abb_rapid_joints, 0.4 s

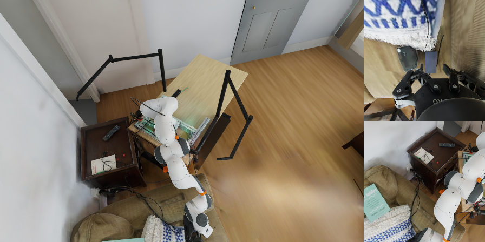R joints 48 83 11 -57 -20 139 -62, 411 604 62, 3 1 -100, -80 -59 -3, 64. Camera 583 586 1640, -46 -31 -83, -57 83 0
MoveAbsJ [48.4,82.9,11.5,-56.8,-20.0,139.5,-61.9], vmax, fine, tool0;
g_MoveTo 64.4;

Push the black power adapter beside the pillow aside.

MoveAbsJ [49.9,94.7,12.4,-39.8,-18.7,135.0,-67.0], vmax, fine, tool0;
g_MoveTo 63.8;
